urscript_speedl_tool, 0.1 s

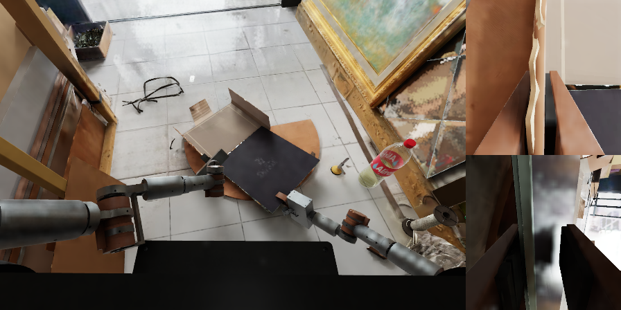R 191 892 339, -64 42 64, -29 -91 30, 19. L -108 874 496, -16 83 54, 69 -30 66, 2. Base. Camera 960, -1 85 53, 100 1 0

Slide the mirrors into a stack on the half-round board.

speedl(in_tool([0.000, -0.011, -0.017, 0.00, 0.00, 0.00]), a=5) # right
rq_move(255) # right
speedl(in_tool([0.000, 0.000, 0.000, 0.00, 0.00, 0.00]), a=5) # left
rq_move(255) # left
set_base([0.000, 0.000, 0.00])
